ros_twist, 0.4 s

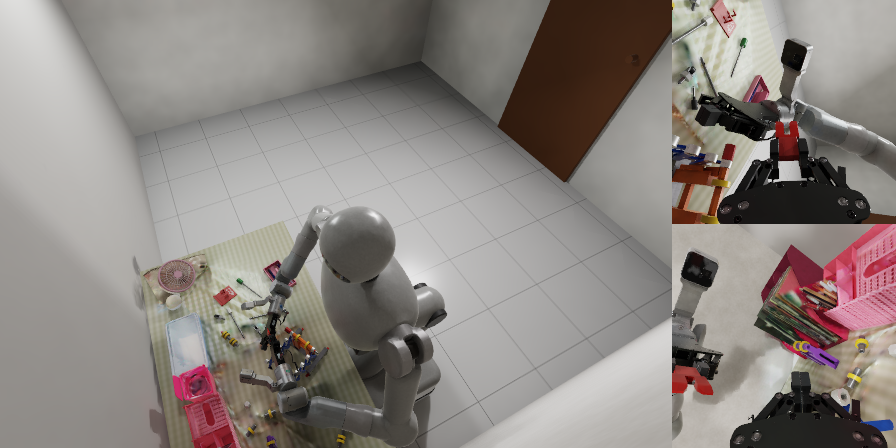R 364 -103 206, 58 82 2, 48 -32 -82, 0. L 329 -80 298, -1 -94 -33, -26 -32 91, 17. Camera 327 463 1615, -26 -56 -79, -90 43 0

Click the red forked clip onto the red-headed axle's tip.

right_twist: {linear: {x: -0.022, y: -0.027, z: -0.015}, angular: {x: -0.35, y: -0.40, z: 0.42}}
right_gripper: {position: 0.000}
left_twist: {linear: {x: -0.076, y: -0.060, z: 0.002}, angular: {x: 0.44, y: -0.26, z: -0.41}}
left_gripper: {position: 0.000}
